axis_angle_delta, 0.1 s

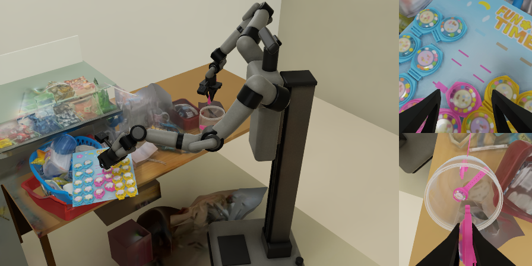R 165 -395 215, -1 3 -100, 81 -58 -2, 10. L 664 69 204, 45 -46 -77, -72 -70 0, 55. Camera 427 1519 1322, -9 -82 -56, -99 11 0

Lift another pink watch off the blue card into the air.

right position: -0.9 -0.5 -1.5; rotation: -0.99 -0.16 -0.01 1.4; gripper: 0.0
left position: 0.3 0.1 0.1; rotation: 0.61 -0.58 0.54 0.7; gripper: 5.6
